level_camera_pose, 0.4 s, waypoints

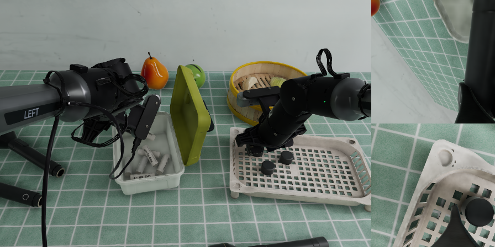R 170 496 475, -11 93 35, 96 1 28, 42. L -167 404 481, -35 71 61, -35 51 -79, 20. Camera 522, 1 67 74, 100 -2 0
R542624369489593535596501528042 L458601370465571561465551421020

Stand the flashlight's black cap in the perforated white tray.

R543621369489593535596501528044 L457597370459566562460548422000
